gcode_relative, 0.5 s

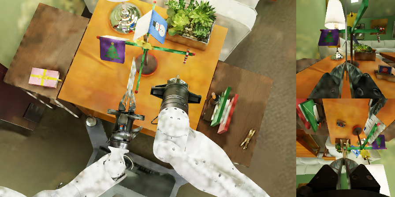R 519 -34 376, 69 16 -71, -20 98 2, 8. L 471 122 112, 98 21 6, 21 -98 0, 3. Camera 224 -60 1336, 20 9 -98, 39 -92 0

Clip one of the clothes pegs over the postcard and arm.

T1 G91 G1 X1.7 Y4.7 Z3.8 A-0.7 B-0.2 C0.6 S0.0
T2 G91 G1 X0.0 Y0.0 Z0.0 A0.0 B0.0 C0.0 S0.0
